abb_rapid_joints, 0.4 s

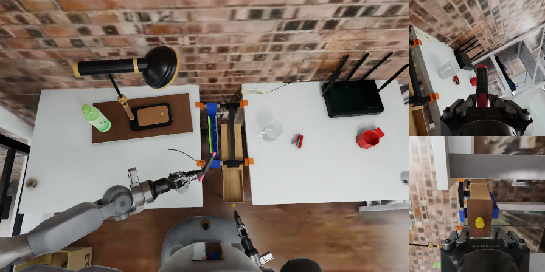R joints 72 -85 -155 64 79 -3 -68, 182 -144 -88, 96 28 0, 0 -1 -100, 42. L joints 11 -8 68 -128 -115 2 22, 321 9 267, 32 -94 -15, -41 -28 87, 24. Camera 168 5 1148, 31 -1 -95, -4 -100 0
T_ROB_R: MoveAbsJ [72.3,-84.9,-155.4,63.6,79.4,-2.8,-68.3], vmax, fine, tool0;
T_ROB_R: g_MoveTo 41.6;
T_ROB_L: MoveAbsJ [10.6,-8.5,68.1,-128.3,-114.9,2.2,22.1], vmax, fine, tool0;
T_ROB_L: g_MoveTo 24.2;

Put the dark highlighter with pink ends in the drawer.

T_ROB_R: g_MoveTo 42.1;
T_ROB_L: MoveAbsJ [13.4,-17.5,69.7,-125.5,-111.6,-1.8,23.5], vmax, fine, tool0;
T_ROB_L: g_MoveTo 0.0;
